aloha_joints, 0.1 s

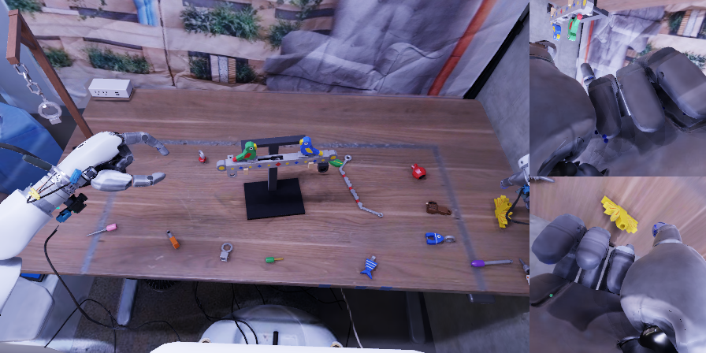R joints -22 -72 -32 -92 55 -75 -22, 550 -596 148, 27 18 -95, 8 98 20, 37, tips -51 -141 240, -48 -187 240, -19 -135 143, 4 -133 146, 21 -137 140. L joints 81 40 -27 -114 -5 -32 -28, 425 239 347, 23 -72 -66, 95 2 31, 36, tips -82 144 217, -83 190 217, -35 141 113, -14 141 110, 7 145 107. Camera 30 10 881, 58 4 -81, 6 -100 0
[1.412, 0.694, -0.479, -1.991, -0.086, -0.557, -0.486, 0.38, -0.082, 0.144, 0.217, -0.083, 0.190, 0.217, -0.035, 0.141, 0.113, -0.014, 0.141, 0.110, 0.007, 0.145, 0.107, -0.388, -1.254, -0.553, -1.609, 0.957, -1.302, -0.391, 0.38, -0.051, -0.141, 0.240, -0.048, -0.187, 0.240, -0.019, -0.135, 0.143, 0.004, -0.133, 0.146, 0.021, -0.137, 0.140]

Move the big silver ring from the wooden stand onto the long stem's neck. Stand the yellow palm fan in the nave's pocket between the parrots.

[1.472, 0.678, -0.535, -1.992, -0.176, -0.496, -0.517, 0.37, -0.082, 0.143, 0.217, -0.082, 0.189, 0.217, -0.035, 0.141, 0.113, -0.014, 0.141, 0.109, 0.007, 0.145, 0.107, -0.421, -1.200, -0.593, -1.554, 0.891, -1.266, -0.476, 0.37, -0.051, -0.141, 0.240, -0.048, -0.186, 0.240, -0.019, -0.135, 0.143, 0.004, -0.133, 0.146, 0.021, -0.137, 0.140]
